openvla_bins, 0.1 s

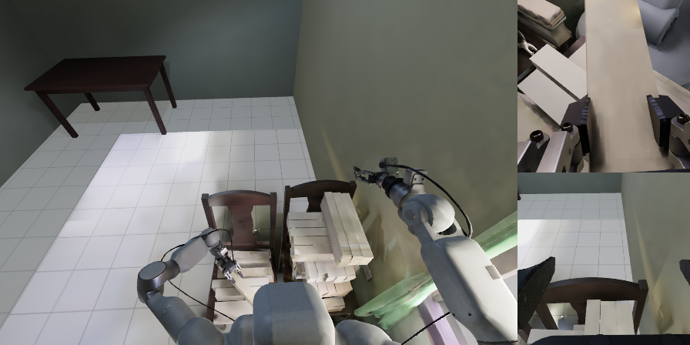R 394 -20 812, -3 -37 93, 100 -3 1, 100. L -101 587 1198, 50 85 18, -71 52 -48, 37. Camera 1485, -2 -67 -74

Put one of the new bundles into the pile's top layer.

128 128 128 128 128 128 255 119 118 112 127 125 126 0
